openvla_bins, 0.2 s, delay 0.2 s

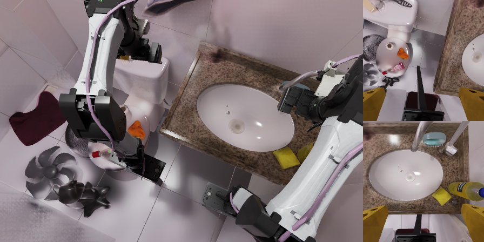R 326 -30 550, 19 -6 98, 92 35 -16, 94. L -135 -208 700, 13 14 98, 98 15 -15, 94. Camera 814, 0 -36 -93

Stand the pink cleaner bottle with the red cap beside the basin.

128 126 123 132 129 129 255 116 136 147 109 122 112 255
